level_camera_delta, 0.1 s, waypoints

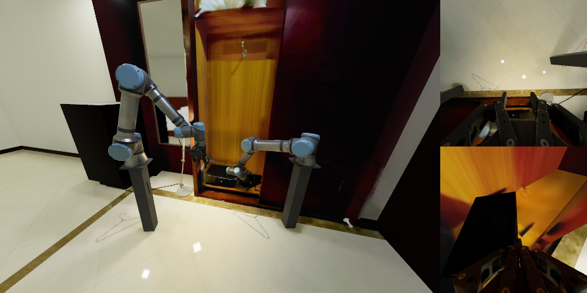R 354 936 1316, 58 72 37, 54 0 -84, 4. L -131 497 894, 0 100 2, -96 0 26, 57. Camera 1154, 0 35 94, 100 -1 0

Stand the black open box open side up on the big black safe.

R485355504501500500496 L500500500500499500499
